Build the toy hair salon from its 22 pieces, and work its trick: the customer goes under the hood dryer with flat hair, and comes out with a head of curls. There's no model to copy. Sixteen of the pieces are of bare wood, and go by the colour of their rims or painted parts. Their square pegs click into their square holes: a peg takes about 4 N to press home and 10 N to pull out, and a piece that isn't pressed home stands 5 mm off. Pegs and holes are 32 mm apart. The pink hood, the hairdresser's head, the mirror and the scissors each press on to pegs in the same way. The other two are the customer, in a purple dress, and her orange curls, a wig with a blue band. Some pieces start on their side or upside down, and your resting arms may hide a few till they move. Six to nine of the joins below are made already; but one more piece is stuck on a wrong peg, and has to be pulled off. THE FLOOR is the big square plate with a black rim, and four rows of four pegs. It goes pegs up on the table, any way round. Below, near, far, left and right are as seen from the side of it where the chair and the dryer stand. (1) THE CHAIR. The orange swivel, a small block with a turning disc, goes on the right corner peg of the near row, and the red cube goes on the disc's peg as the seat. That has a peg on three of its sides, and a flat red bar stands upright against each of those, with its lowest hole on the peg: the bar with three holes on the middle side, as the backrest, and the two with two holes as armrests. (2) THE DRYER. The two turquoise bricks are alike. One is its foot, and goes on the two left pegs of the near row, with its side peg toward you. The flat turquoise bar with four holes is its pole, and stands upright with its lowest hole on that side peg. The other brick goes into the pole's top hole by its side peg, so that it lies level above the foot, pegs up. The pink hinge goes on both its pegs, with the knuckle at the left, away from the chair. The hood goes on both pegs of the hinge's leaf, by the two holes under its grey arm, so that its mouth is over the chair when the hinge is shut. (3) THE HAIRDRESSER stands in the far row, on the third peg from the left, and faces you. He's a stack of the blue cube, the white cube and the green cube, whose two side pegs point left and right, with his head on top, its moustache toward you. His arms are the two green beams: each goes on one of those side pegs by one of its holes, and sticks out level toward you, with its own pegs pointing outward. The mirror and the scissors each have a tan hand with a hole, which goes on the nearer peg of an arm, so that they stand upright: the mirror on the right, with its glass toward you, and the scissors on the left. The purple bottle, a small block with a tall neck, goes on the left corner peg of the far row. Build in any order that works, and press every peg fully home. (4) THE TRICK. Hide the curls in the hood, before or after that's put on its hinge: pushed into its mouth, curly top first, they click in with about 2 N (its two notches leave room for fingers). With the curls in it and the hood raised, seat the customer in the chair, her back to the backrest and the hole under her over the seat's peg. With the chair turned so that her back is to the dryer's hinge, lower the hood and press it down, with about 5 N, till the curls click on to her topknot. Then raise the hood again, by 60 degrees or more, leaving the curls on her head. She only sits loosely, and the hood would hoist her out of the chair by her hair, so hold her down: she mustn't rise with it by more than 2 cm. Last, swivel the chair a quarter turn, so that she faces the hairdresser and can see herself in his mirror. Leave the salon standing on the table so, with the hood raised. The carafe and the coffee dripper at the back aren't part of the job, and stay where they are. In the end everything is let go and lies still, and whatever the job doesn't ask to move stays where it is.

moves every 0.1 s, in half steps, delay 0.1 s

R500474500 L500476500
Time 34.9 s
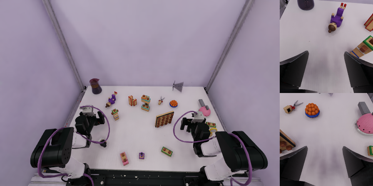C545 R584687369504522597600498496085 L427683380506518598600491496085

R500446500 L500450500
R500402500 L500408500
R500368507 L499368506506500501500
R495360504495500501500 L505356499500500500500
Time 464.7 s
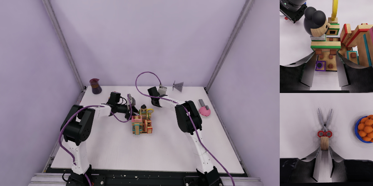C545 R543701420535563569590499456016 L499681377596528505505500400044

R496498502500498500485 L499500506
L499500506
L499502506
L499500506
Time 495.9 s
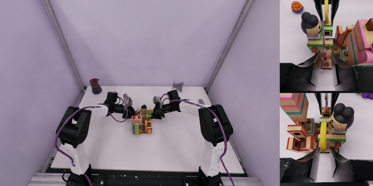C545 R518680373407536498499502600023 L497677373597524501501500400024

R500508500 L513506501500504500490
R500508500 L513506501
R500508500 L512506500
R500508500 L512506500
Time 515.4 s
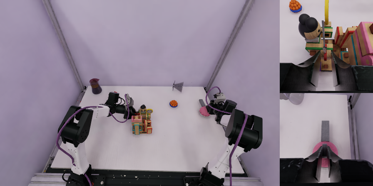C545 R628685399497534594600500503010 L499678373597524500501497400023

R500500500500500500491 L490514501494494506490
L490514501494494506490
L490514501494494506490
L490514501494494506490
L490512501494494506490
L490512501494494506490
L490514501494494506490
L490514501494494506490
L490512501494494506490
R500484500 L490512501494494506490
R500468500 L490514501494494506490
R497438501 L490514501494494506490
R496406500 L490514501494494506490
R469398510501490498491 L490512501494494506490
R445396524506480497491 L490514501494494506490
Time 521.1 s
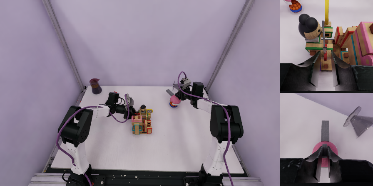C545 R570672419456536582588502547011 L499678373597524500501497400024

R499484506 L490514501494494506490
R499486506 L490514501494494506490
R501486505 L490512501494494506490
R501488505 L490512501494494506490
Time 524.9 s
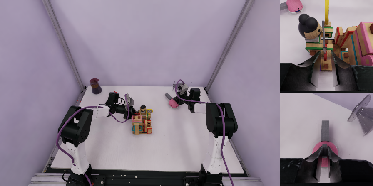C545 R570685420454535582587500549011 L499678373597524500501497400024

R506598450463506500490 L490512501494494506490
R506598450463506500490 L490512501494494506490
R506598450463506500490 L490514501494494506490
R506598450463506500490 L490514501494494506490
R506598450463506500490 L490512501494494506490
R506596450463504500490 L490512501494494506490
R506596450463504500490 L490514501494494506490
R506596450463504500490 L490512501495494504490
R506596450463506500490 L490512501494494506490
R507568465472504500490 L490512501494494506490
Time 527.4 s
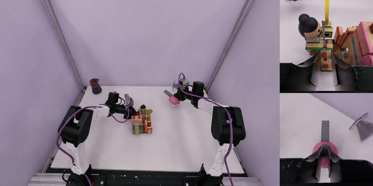C545 R565668414446537576581497559011 L498679373597524500501497400029

R458424441499470497490 L511472504510504494500
R458422437501470498490 L511470504511506493500
R456420433501470498490 L511470504511506493500
R450412423500466500490 L511470504511506493500
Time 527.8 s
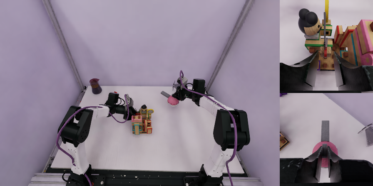C545 R560662406437540566572498569011 L498679373597524500501496400034

R458416437503472502490 L513470505511506493500
R454414432503470502490 L504468505511504493500
R452422426503470502490 L495466504510500494500
R442424416501464503491 L486464504510498494500
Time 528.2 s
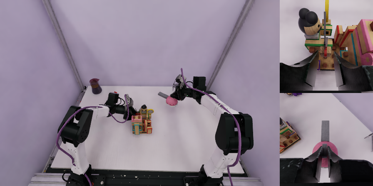C545 R554655399430541558563498578011 L498679373597524501502495400034

R452430426502470504490 L491460504511498493500
R451428425502470504490 L482446503514496492500
R449430420502470504490 L474434506518494492500
R441430411500466504490 L463424509520490493500
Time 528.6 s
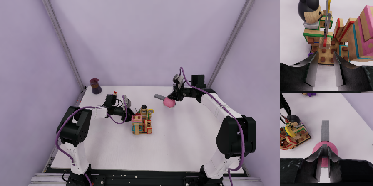C545 R547650391423542548552499585011 L493682372597526504506490401034

R450434423501470505490 L473426510521494491500
R453430422503470506490 L478414506519496495500
R453430418503470506490 L482404499516500496500
R449430413501468505491 L479394497515500497500
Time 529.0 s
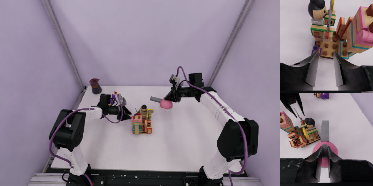C545 R540645383417542537541500591011 L487677372596526511513492401034

R443426407503466506490 L485372498519504499506
R441428406502466508490 L495358497521508500506
R450436414502470508490 L504368493520512502505
R448448415500470507490 L508376477517514503506
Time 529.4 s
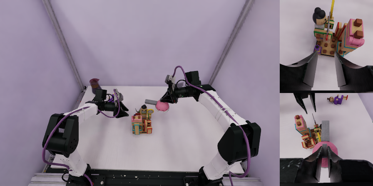C545 R531639374412541525527500596011 L483665372595528512515492401040

R444456417501468510490 L509382464515516506506
R457460431499474509490 L511402465514514504500
R456470436501476510490 L517400454516516505506
R458478444501478510490 L522406446515518506505
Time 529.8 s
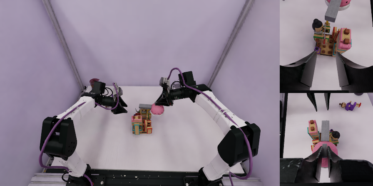C545 R523637367409540514515501599011 L482655370594532510513493401046

R466480451502482508490 L523416456516516505500
R466486455502482508490 L528416456519518504500
R472492461502484508490 L525424457517516503500
R474492464502486508490 L526428459518516501500
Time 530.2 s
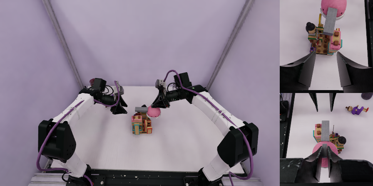C545 R517638362408539507508501600011 L483649364593537505509491401050

R477494468502486508490 L532434465520514498500
R482492471502488508490 L533440471521512496500
R484490475502490508491 L534444478522510494500
R486492476500490507490 L533448482522510494500
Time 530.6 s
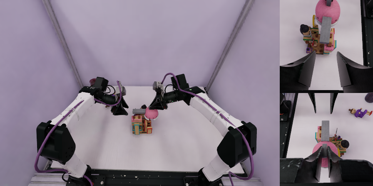C545 R514639360408538504504500600011 L485646360591541501505492400050

R489488475499492506490 L533454487518508492500
R492486477499492506490 L534458489518506492500
R496488479499494506490 L533460491518506489500
R498488480499494506490 L531458495519506490500
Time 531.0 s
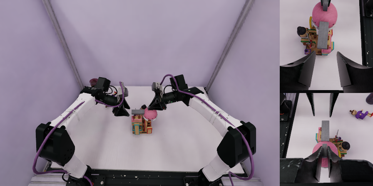C545 R513639360408538503503499600011 L487646358591542500504492400050

R498488480499494506490 L526454499520506489500
R498488480497494505490 L523452500520506489500
R498488480497494505490 L522452499520506489500
R499488478497494505490 L522452499520506489500
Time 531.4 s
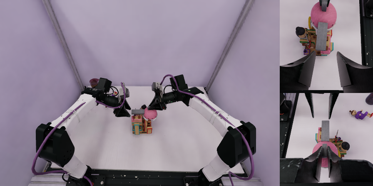C545 R513639360407538503502499600011 L488647357590543500504491400050

R499488478497494505490 L520452498520506489500
R499488478497494505490 L522450499521506487500
R498488480497494505490 L520450498521508487500
R499488478497494505490 L522450499521508487500
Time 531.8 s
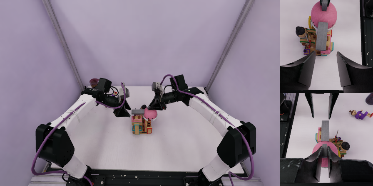C545 R513639360407538503502499600011 L488647357590543501505491401050

R499490481497496505490 L522450499520508489500
R499490481497496505490 L522450499520508489500
R500490484 L522450499520508489500
R500488484 L522450499520508489500
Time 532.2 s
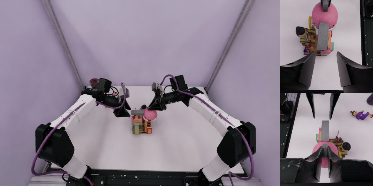C545 R513640359407537502502500600011 L488647357590543501505491401050

R500486484 L522450499520508489500
R499486486 L522450499520508489500
R499488486 L522450499520508489500
R501486487 L519452499520506489500
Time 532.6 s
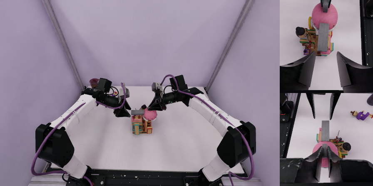C545 R513640359407537501501500600011 L489647357591542501504492400050

R502486485 L513456501518504489500
R500486484 L508468502512504491500
R500488484 L505482503506504494500
R502488485 L505488503501504494500
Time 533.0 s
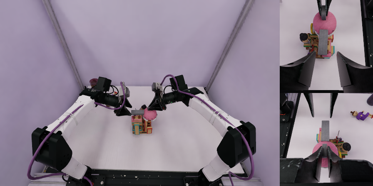C545 R513640359407537501501500600011 L490642357592540503503500400050

R502488485 L506490501500504496500
R501486487 L506490501
R501486487 L507492500500504496500
R501486487 L507494500
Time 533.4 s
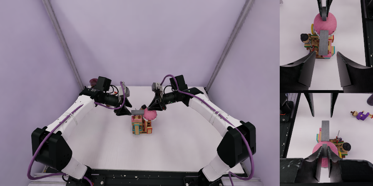C545 R513640359407537501501500600011 L490642357592540503503501400050

R502486485 L505496499
R501486487 L505496499
R501488487 L504496500
R501488487 L505496499
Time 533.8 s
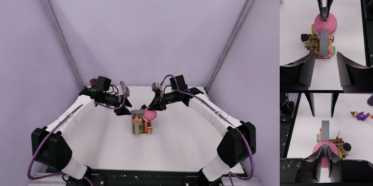C545 R512639359407536501501500600011 L490641357592540503503501400050

R503488488 L505496499
R502498489 L505496499
R502506492501498505490 L504496500
R502506492 L504496500
R501502494504498505490 L505496499
R500494496508498507490 L505496499
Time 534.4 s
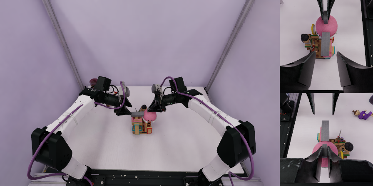C545 R512642359407536500500501600011 L490641357592540503503501400050

R502494492508498507490 L505496499
R505500487504498505490 L504496500
R506496485 L505496499
R506492485 L505496499
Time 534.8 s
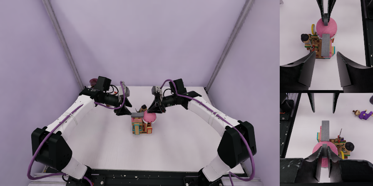C545 R512645358407535500500500600011 L490641357592540503503501400050

R505490487 L505496499
R506488490 L504496500
R504486493 L504496500
R504486493 L504496500
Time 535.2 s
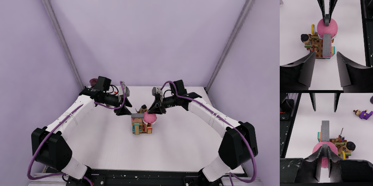C545 R513645357406535500500500600011 L490641357592539503503501400050

R504486493 L504498500
R504486493 L504498500
R504486493 L503498502
R504488493 L503500502
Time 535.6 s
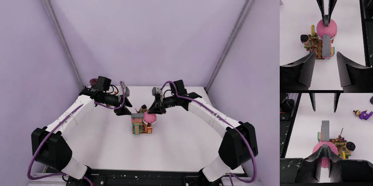C545 R513645357406535500500499600011 L490641357592539502502501400050

R503490495
R503492495
R503492495
R503492495
R503492495
R503490495
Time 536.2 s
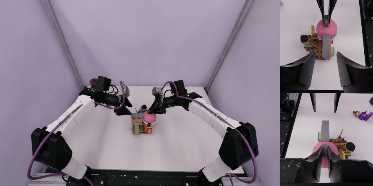C545 R513645357406535500499499600011 L490641357592538502502501400050

R503492495 L502502504
R504494498 L501502503
hold
hold
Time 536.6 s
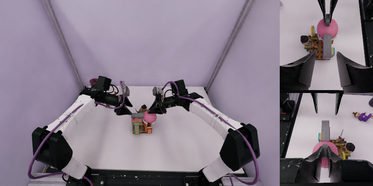C545 R513644356406534500499498600011 L491641357593538501501500400050

hold
R503502502
R505504503
R502504504
R503508502498502499490
R502508501
R501510503
R500506504498500499490
R500506504
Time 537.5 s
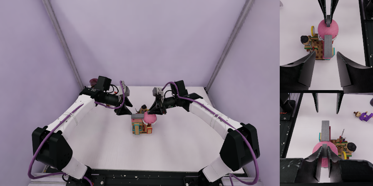C545 R513644356406534499499499600011 L491641357593538501501500400050

R501508505
R501510505497502498490
R501512505
R500514504495500497490
R499516506495500497490
R500518507495502497490
R500518507495502497490
R500518507495502497490
R500518507495500497490
R500518507495502497490
R500518507495502497490
R499518506495502497490
R500518507495502497490
R500518507495502497490
R502518508495502497490
R500516507495502497491
R500518507495502497491
R500518507495500497491
R500518507495502497491
R500516507495502497491
R500518507495502497491
R500518507495502497491
R500518507495502497491
R500518507495502497491
R500518507495502497491
R500518507495502497491
R500516507495500497490
R499516506
R500510504
R502508501
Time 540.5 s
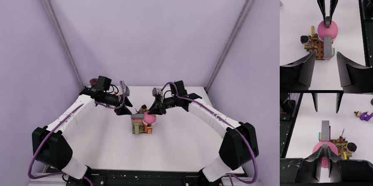C545 R512645356406534499498499600011 L491641357593538501501500400050

R502508501
R504508505498502496490
R505508507498504496491
R504508509
R506506510499504497491
R506506510
R505508512
R505508512
R505508512
R504508509
R503508506499504495491
R502510504499504495490
R502510501498506492490
R502512501497506494490
R503514502497506494490
R505514503497506494491
R505514503497506494491
R505514503497506494491
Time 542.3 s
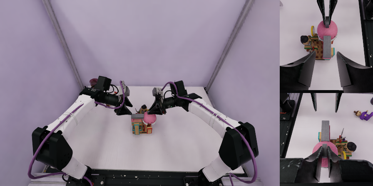C545 R513646357406534499499500600011 L491641357593538501501500400050

R505514503497506494491
R505514503497506494490
R505514503497506494490
R505514503497506494490
R505514503499504495490
R505514503500504493490
R505512503500504493490
R505512503499504495490
R503512502499504495490
R503512502499504495490
R503512502499504495490
R505512503500504493490
R505512503500504493490
R505512503499504495490
R503512502499504495490
R503512502499504495490
R503512502499504495491
R505512503500504493491
R505512503500504493490
R503512502500504493490
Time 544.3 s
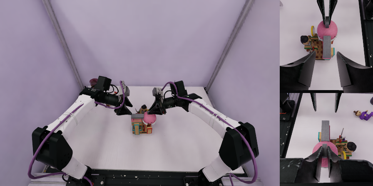C545 R513646357406534499499500600011 L491641357593538501501500400050

R503512502499504495490
R504512500499504495491
R507506504500504496490
R509502508503506495491
R510498510503506495491
R511496513505506496490
R510496510505506496490
R508496507503504495490
R507496508505504496490
R505494512506504497491
R503498506504504498490
R502500501503502499490
R503500499
R503504499501500498490
R501508498
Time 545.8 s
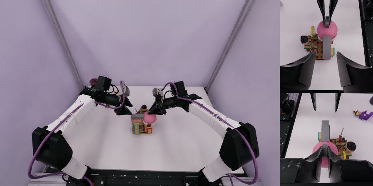C545 R513646357406534500500499600011 L491641357593538501501500400050

R501508498
R503508499
R504508500
R504508500
R503508499
R503508499
R503508499
R504508500
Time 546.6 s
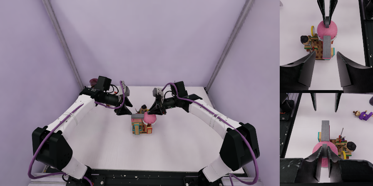C545 R513646357406533500500499600011 L491641357593538501501500400050

R504508500
R503508499
R503508499
R503508499
R503508499
R503508499
R503508499
R503508502
R503508499
R503508499
R503508499
R504508500
R503508502
R503508499
R503508499
R503508499
R503508499
R503502502
R505494503
R508494507499504495490
R507492508498504492490
R506492510501504491490
R505490512501504494490
R503494506500502496490
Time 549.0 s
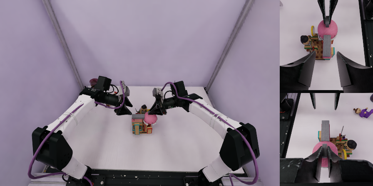C545 R514646357407536501501501600011 L491641357593538501501500400050

R502500504498502496490
R501502503
R500504504
R500508504
R501512505
R501512505
R501512505
R501510505
R503510506
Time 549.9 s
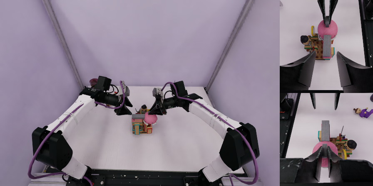C545 R513646357407536501501500600011 L491641357593538501501500400050

R503510506
R503510506
R501510505
R503510506
R503510506
R503510506
R501510505
R501510505
R501510505
R503510506
R503510506
R503510506
R501510505
R501510505
R502510504
R502508504
R502508504
R501508503
R502508504
R502508504
R502508504
R497508501498498499491 L502514504499496509460
R495506497498496499491 L506528506500494521460
R493506496499496502491 L514540508500494528461
